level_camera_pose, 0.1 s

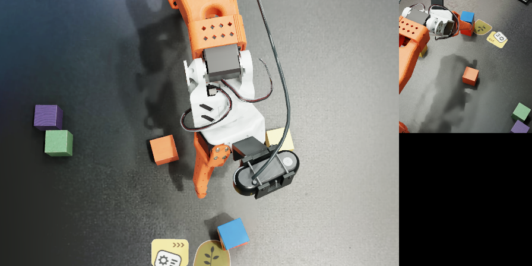R 22 613 80, 10 81 -58, 91 15 37, 44. Camera 707, -2 98 21, 100 2 0
R506653270510581442591515537044

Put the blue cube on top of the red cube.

done
